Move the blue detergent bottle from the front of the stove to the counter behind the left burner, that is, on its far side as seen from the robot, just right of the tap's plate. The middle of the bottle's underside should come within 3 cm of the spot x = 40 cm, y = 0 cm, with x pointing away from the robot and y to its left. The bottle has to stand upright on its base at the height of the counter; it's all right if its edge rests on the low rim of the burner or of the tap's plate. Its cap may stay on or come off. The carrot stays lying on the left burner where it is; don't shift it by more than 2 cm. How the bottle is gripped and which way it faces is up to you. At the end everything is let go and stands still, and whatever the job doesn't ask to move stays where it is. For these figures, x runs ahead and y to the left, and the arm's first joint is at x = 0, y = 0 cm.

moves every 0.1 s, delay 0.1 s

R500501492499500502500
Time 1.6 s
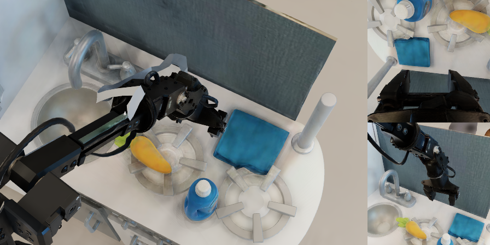C570 R504701324524596514412515544053

R503504483497501504500
R503507472495502508500
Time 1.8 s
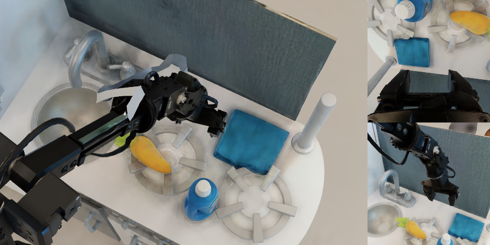C570 R503702323522597514410514542053

R505508465494503510500
R505507472496503507500
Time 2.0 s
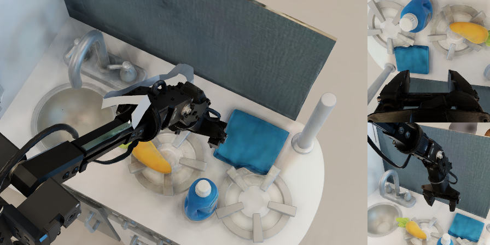C570 R504703317515598510410510542053

R504507476497503506500
R503508477496502506500
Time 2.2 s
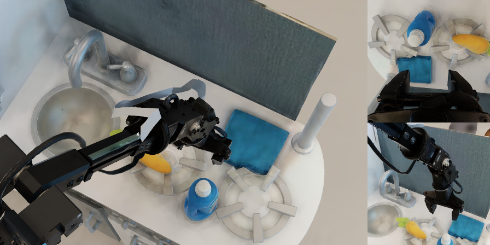C570 R504704313512599508410507542053

R503508478496502506500
R502506484497502504500
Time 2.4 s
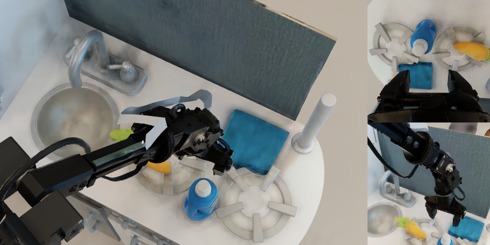C570 R505705310510599507410506542053

R502507486497502504500
R501507487497502504500
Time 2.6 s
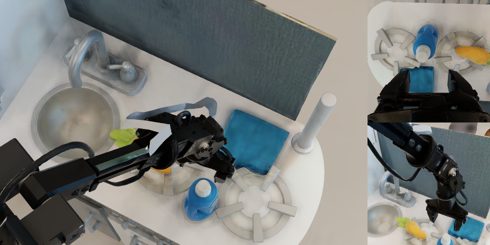C570 R505705307507600505409504542053

R502506488498502504500
R501506489498501504500
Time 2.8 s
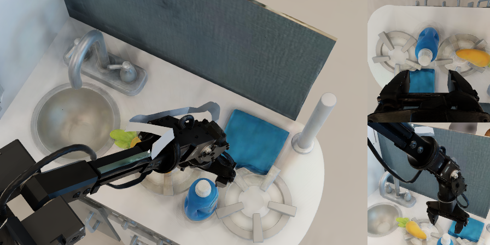C570 R505706306506600505410503543053

R501506490498502503500
R501507490498502503500
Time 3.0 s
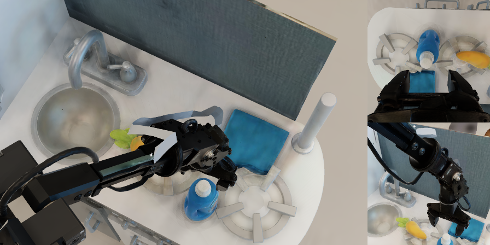C570 R505706305505600505410503543053

R501507491498501503500
R501507492498501503500
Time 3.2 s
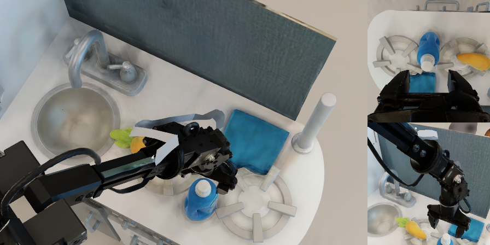C570 R506707304504600504410502543053

R501505494498501502500
R501504495
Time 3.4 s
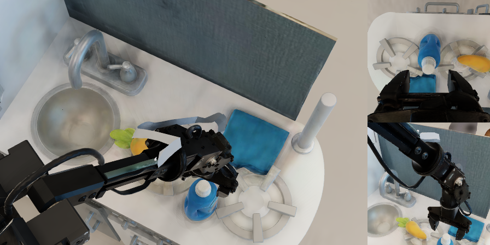C570 R506707303503600504410502543053

R500503496
R500503496
R501503496
R501502497
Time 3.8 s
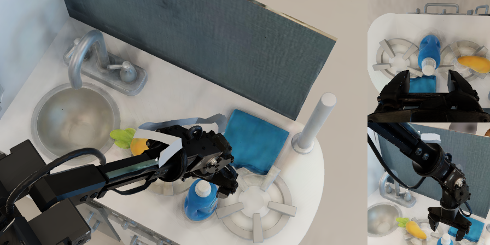C570 R506708303503600503410501543053

R501501498
hold
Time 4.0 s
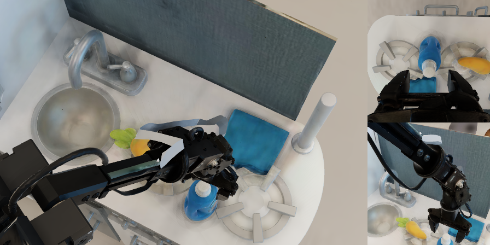C570 R506708302502600503410501544053

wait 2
R501508501
R501515502
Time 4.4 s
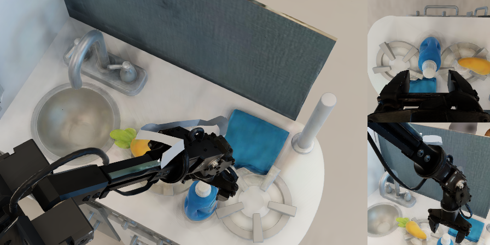C570 R505709302501600502410500544053

R500513501
R501510501
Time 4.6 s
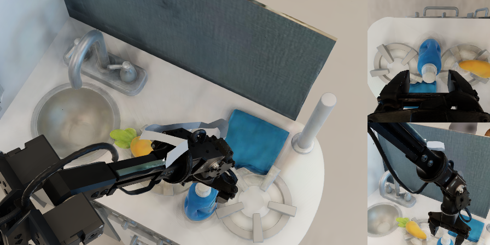C570 R506712302501600501410500544053

R501510501
R500511501
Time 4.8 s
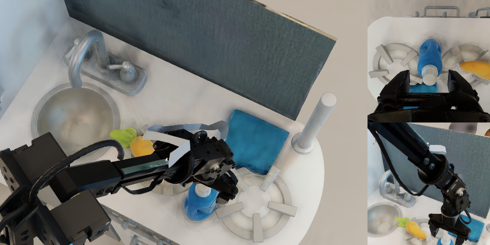C570 R506714302501600501410500544053

R500509501
R500508501
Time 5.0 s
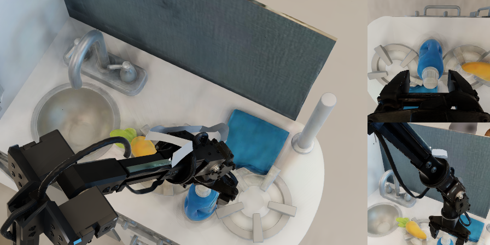C570 R506716302501600501410500544053

R499508501
R500508501
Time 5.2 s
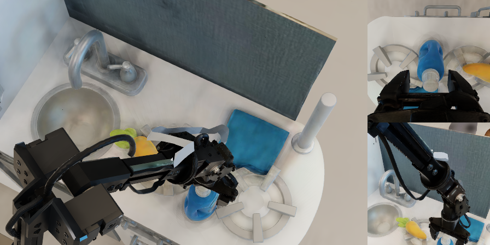C570 R506717302501600501410500544053

R499507501
R499504501500500500460
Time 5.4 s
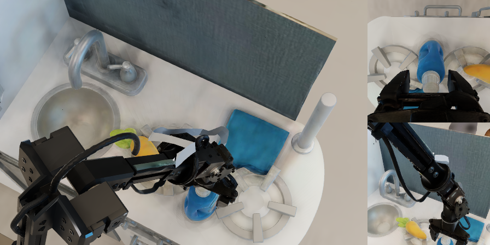C570 R506718302501600501410500544053

R500501502501500500460
R500500501501500500462
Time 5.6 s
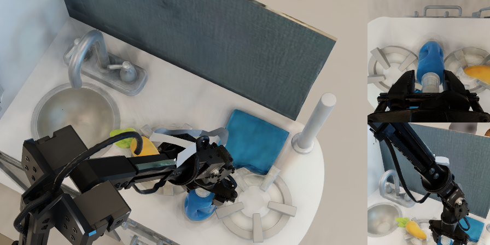C570 R506719302501600501410500544024

R500500501501500499478
R500500501501500499478
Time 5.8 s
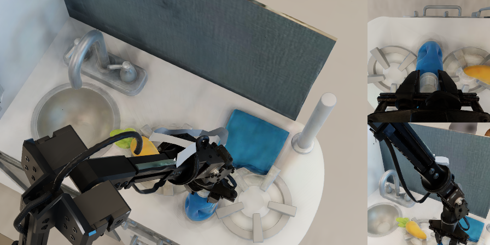C570 R506719302501600501410500544024

R500500502500500500478
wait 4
R501492501
R501484502
R502474513
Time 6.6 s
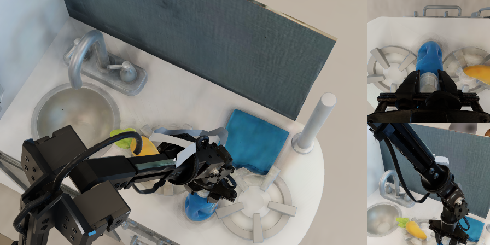C570 R505718302499600500410499544024

R504467524
R505472533
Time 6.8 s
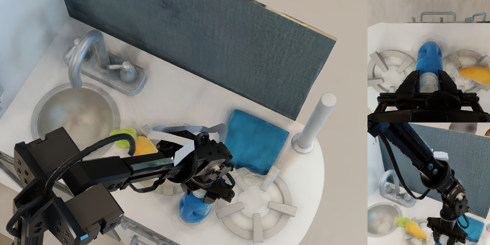C570 R505713304497600499411497546024

R502481537501498498490
R499486536
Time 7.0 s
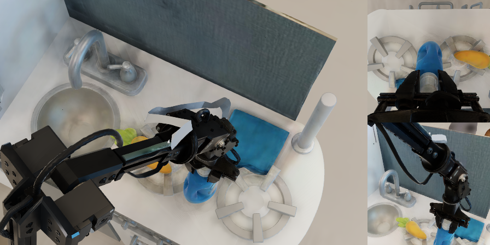C570 R506708312499600501411498546024

R496491537
R493495537
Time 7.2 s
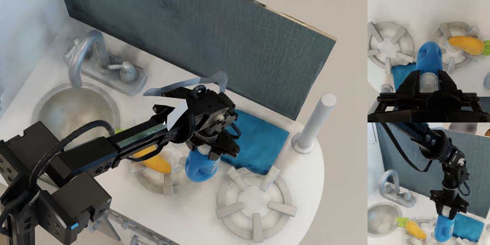C570 R506705319500600503411499546024

R490498536
R488501536
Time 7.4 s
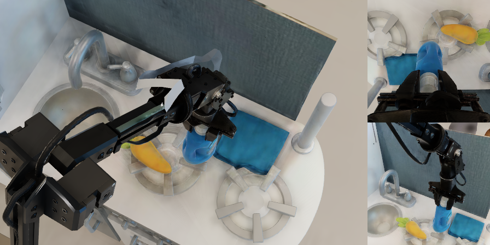C570 R504705325499600502411498546024

R486504535
R484506534
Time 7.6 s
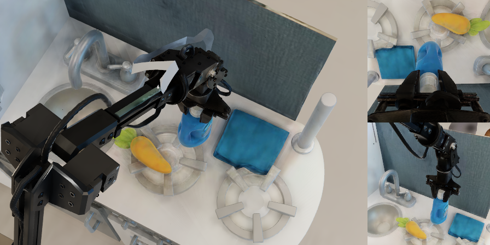C570 R502705332499600503411498546024

R482509531
R480511531
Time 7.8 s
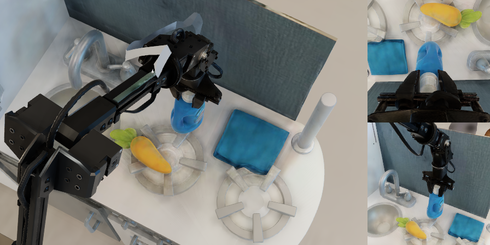C570 R499707340498600503411497546024

R483510524
R486513517
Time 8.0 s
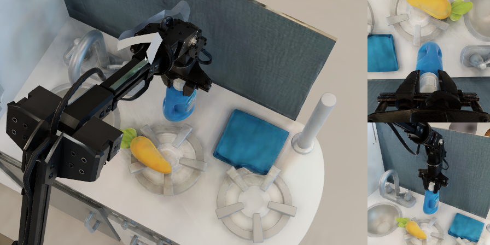C570 R496709344498600503411497546024

R488514512
R491513511
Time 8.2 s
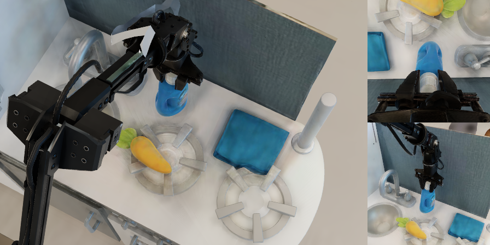C570 R492712347497600501411497546024

R494508508
R497507506
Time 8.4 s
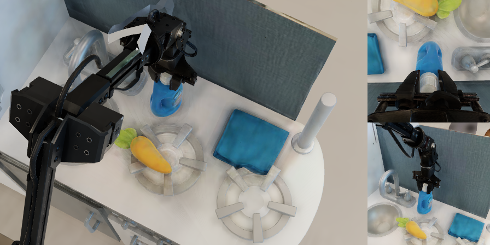C570 R491714348497600501411497546024

R498508504
R498508503
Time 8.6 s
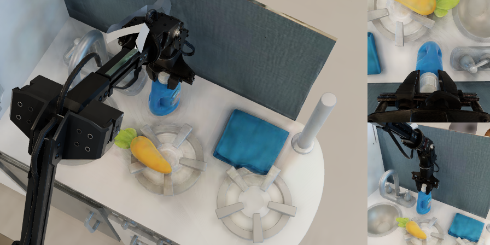C570 R490716349497600501411497545024

R498507503
R499505504
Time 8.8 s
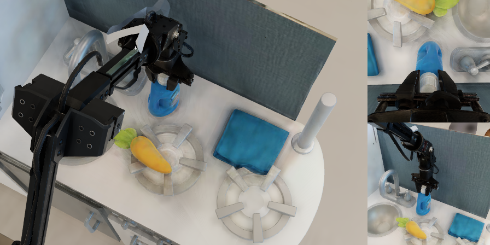C570 R490718349497600501411497546024

R500505503
R501506502
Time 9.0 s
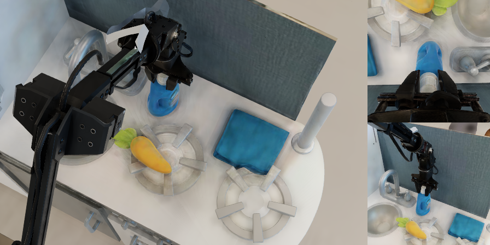C570 R490718350497600501411497546024

R500506501
R500505500
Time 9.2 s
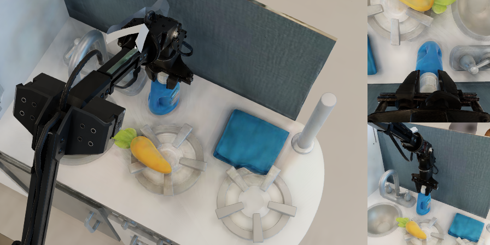C570 R490718350497600502411497546024

R499505500
R499505500
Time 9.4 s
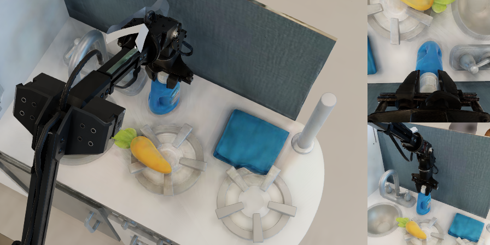C570 R490718351497600502411497546024

R500504500
R500504500
R500504499
R500503499
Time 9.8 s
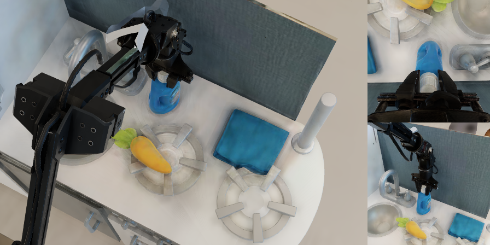C570 R490718351498600502411497545024

R500503499
hold
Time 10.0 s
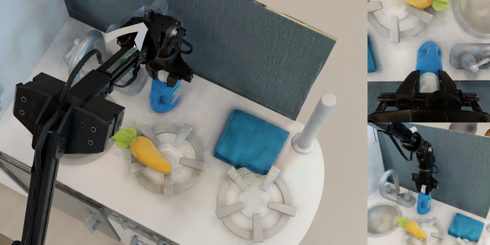C570 R490718351498600503411497545024

hold
hold
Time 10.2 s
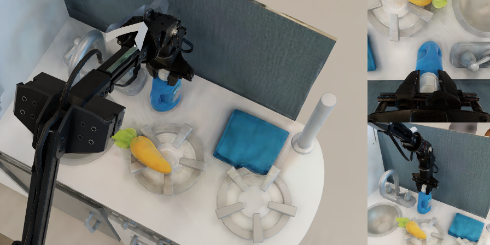C570 R490718352499600503411498545024

hold
R500500500500500500517
R500500500500500500517
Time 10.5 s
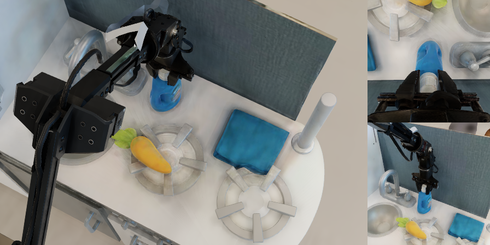C570 R490718352499600504411498545026

R500501500500500500513
R500497500
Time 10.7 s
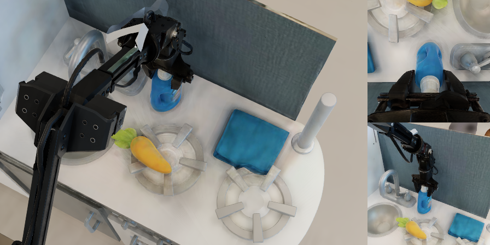C570 R490720352499600503411498545039

R500496500
R501496501
R500498500
R500493500500500500515
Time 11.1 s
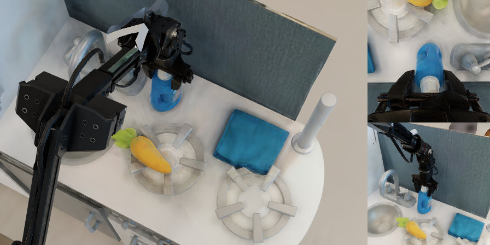C570 R490720352499600502411498545039

R500486500500500500515
R500475499500500500508
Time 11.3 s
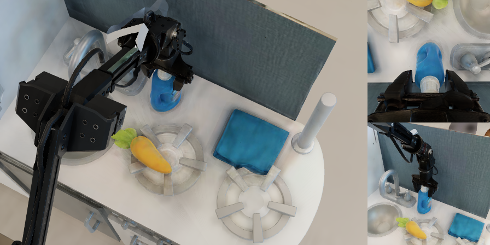C570 R490720351498600502411498545052

R499466498
R497465494
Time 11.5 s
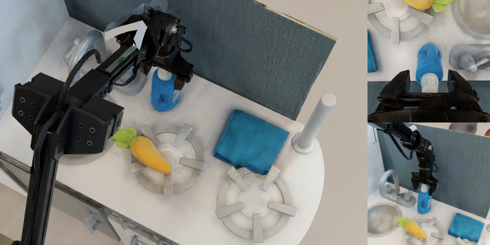C570 R490713351498600502411498545053

R495468489
R495478487
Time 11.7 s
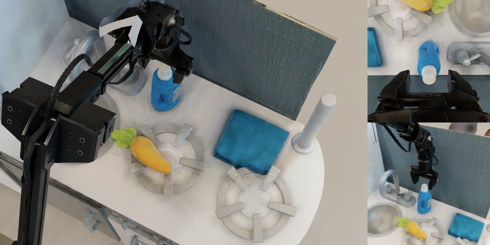C570 R489709350498600502411498545053

R496486490
R498494493
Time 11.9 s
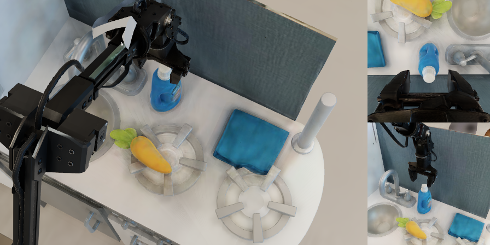C570 R488705348499600503411498545053

R499498496
R500498498
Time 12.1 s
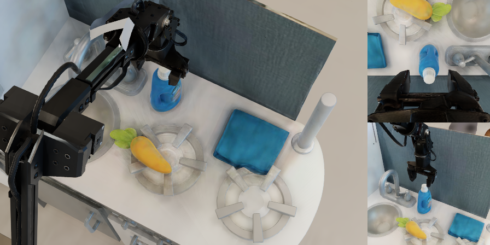C570 R488704347499600503411498545053

R500499498
R500499498
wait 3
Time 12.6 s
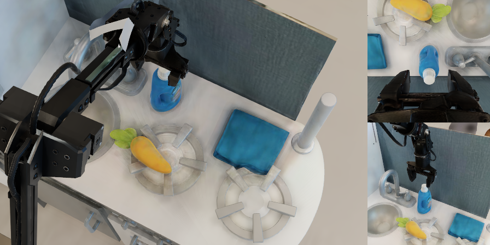C570 R488704347498600502411498545053

hold
hold
